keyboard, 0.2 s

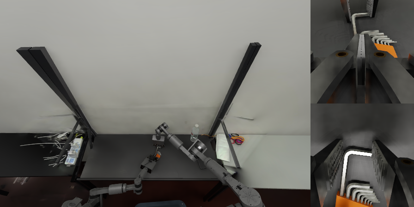R -4 1195 606, 2 99 14, 99 0 -16, 33. L -38 1186 524, 35 51 78, 90 5 -43, 0. Camera 1213, -2 72 70, 100 3 0

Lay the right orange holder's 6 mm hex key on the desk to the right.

R> d4 w12 x8 L> s1
